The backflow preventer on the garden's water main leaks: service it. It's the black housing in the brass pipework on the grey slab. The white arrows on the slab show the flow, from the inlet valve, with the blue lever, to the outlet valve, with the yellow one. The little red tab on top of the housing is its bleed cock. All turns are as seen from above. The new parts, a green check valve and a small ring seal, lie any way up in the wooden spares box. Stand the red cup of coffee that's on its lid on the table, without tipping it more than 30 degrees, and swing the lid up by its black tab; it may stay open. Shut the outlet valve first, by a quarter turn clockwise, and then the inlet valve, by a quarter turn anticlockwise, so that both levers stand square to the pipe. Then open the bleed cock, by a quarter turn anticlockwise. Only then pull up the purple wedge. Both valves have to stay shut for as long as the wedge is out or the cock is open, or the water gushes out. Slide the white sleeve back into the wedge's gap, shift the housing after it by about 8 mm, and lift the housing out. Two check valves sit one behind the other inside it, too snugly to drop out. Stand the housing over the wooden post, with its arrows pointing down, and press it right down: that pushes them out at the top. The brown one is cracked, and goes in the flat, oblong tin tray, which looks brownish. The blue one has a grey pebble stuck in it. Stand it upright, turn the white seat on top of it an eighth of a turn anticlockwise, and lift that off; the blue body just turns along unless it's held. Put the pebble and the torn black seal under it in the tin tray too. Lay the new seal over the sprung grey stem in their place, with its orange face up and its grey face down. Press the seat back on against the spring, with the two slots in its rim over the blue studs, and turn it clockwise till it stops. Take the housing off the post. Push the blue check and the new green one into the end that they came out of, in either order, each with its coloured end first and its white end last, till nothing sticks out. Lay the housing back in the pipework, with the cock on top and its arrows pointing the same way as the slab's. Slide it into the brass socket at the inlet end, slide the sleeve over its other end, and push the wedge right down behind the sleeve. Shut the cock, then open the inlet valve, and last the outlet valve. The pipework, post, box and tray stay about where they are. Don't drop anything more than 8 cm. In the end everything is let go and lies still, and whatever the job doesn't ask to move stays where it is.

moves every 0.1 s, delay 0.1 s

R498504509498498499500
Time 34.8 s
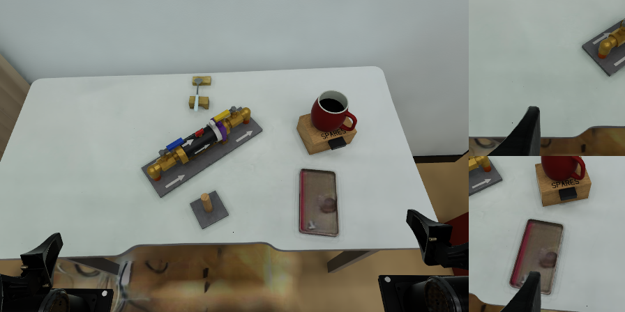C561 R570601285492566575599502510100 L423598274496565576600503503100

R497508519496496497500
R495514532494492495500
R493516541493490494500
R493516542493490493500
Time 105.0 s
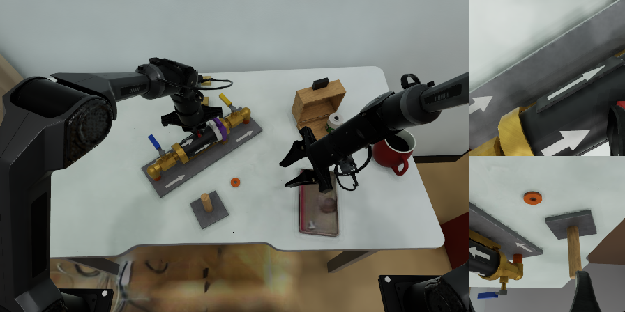C561 R522646320434574487518500402045 L472658359505599514598493516007

L503501499496455491493
L504501499497468493493
L504500499498479495493
L504500499498489497493
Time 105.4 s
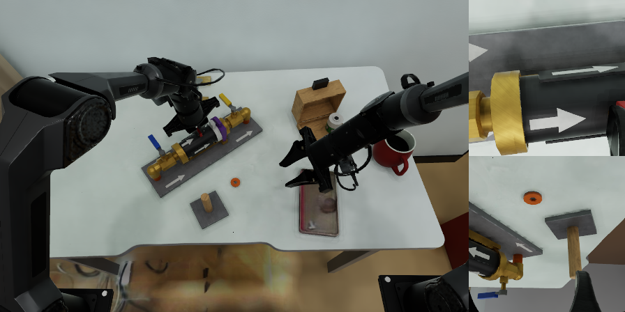C561 R522646320434574487518500402045 L471658359504599514583488555007

L504500499499493498493
L504500499499496498493
L504500499499497498493
L504500499499497498493
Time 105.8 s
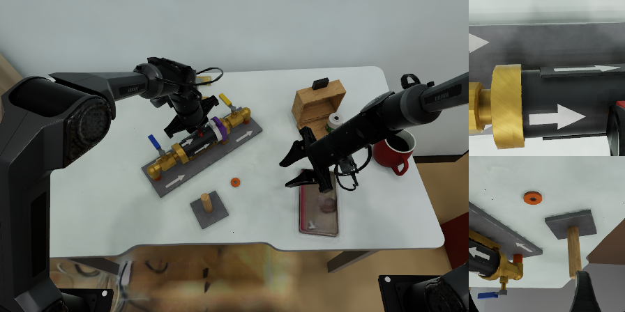C561 R522646320434574487518500402045 L471658359505599514580488559007

L504500499499497498493
L505500499499497498493
L504501499499497498493
L504500499499497498493
L504500499499497498493
L504500499499497498493
L504500499499497498493
L504500499499497498493
L504500499499497498493
L504500499499497498493
L504500499
L504500499
L504500500
L504500500
L503500500
L504500499
L504500499
L503501499
L503500499
L503500499
L504500499
L503500499
L503500499500498499533
L502500499500499499533
L501496500500500500525
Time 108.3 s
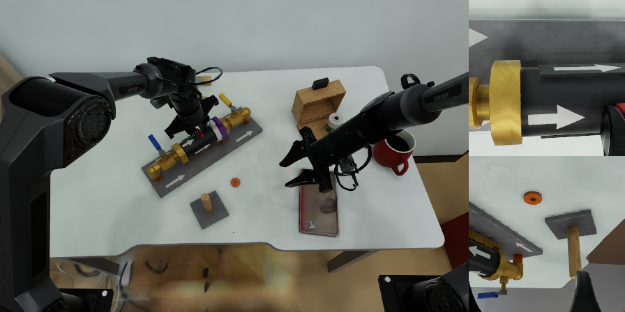C561 R522646320434574487518500402045 L472658359506599513578487562024

L499491501501503501506
L498477501501503501500
L498463502
L501462505500493495500
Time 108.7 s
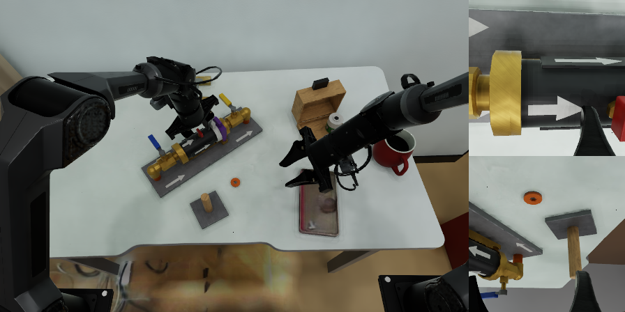C561 R522646320434574487519500402045 L472656358506599512576488563039

L504466508499483489500
L507477510497471483500
L507485510495465480500
L508488511495462478500
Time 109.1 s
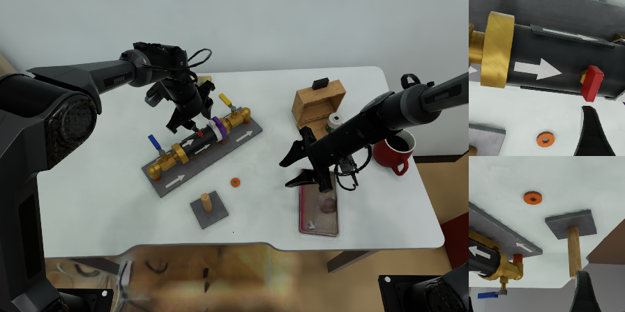C561 R522646320434574487519500402045 L474648359516598510558482579039

L509489511495461477500
L510490511496460477500
L509491510496460477500
L509491511496460477500
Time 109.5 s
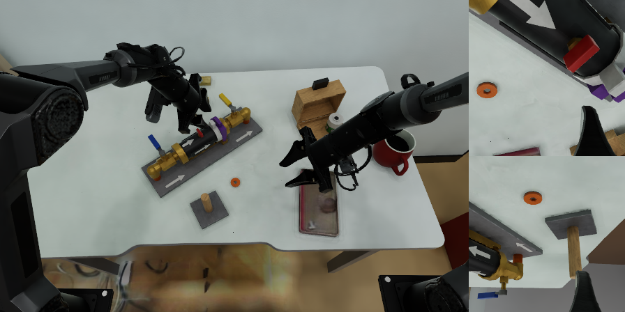C561 R522646320434574487518500402045 L477647361535593514510481598039

L508491511496460477500
L507492511496461478500
L507494511496462479500
L504498509497472485500
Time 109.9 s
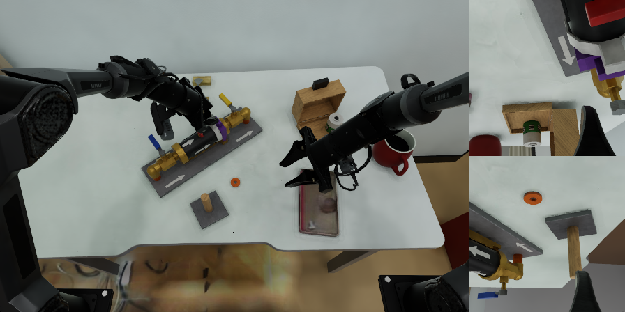C561 R522646320434574487519500402045 L481646363548583527461493592039

L502501507499482491500
L501500504502494497500
hold
L501501498502503502500
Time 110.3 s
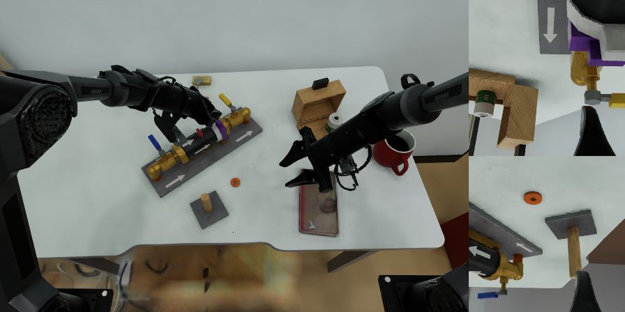C561 R522646320434574487519500402045 L481646367550578537439502579039

L500501497502503503500
L500502497502503503500
L500502497502504503500
L500501497502504503500
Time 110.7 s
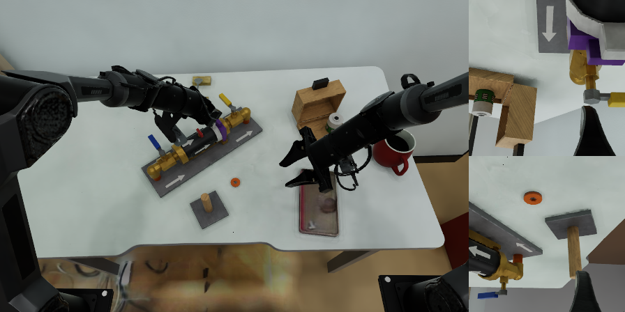C561 R522646320434574487519500402045 L481646367550578538438501579039

L500501497502504503500
L500501497502504503500
L500501497502504503500
L500501497502504503500
L500501497502504503500
L500501497502504503500
L500501497502504503500
L500501497502503502500
L500500498501503502500
hold
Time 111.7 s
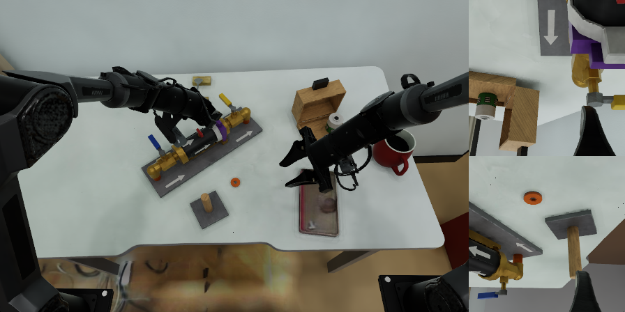C561 R522646320434574487519500402045 L481647366550578537440500580039

hold
L501498501
L501497501
L501497501
